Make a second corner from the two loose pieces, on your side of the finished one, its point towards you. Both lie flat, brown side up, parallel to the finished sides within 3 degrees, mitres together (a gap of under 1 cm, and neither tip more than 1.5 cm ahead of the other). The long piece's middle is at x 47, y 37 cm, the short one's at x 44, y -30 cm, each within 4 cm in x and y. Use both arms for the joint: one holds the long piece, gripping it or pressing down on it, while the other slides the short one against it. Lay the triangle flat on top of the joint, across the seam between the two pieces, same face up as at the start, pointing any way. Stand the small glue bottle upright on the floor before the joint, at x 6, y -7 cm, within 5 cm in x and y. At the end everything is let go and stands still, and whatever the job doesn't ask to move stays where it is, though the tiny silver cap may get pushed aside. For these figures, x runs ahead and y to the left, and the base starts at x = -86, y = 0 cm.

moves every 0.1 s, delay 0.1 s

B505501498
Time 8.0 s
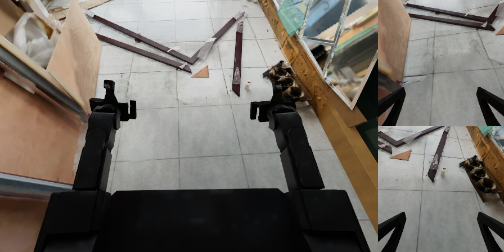C560 R575630352509555583599485500099e580606235 L433627352487553584598517505099e432605234

B510502498
B515503498
B518504498
B520505498
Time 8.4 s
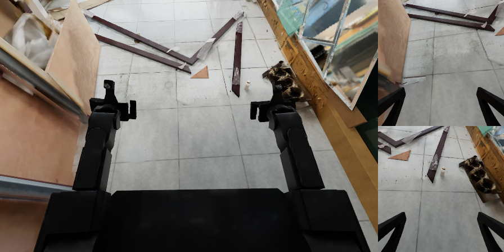C560 R575630353509555583599485500099e580606235 L433627352487553584598517505099e432605235

B520505498
B520505498
B520505498
B520505498
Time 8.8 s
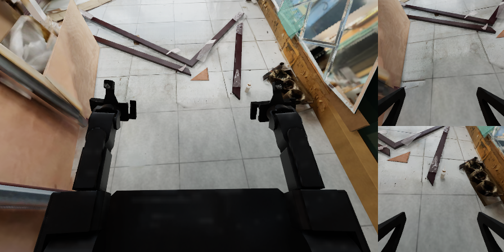C560 R574630352509555583599485499099e579606234 L432627352487553584598517505099e431606234

B520505498
B520505498
B520505498
B520505498
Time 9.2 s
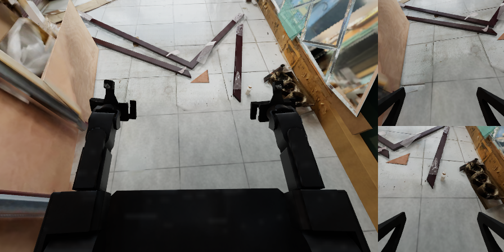C560 R573631352509555583599485500099e579607234 L431629351486553584598517505099e430607234

B520505498
B520505498
B520505498
B520505498
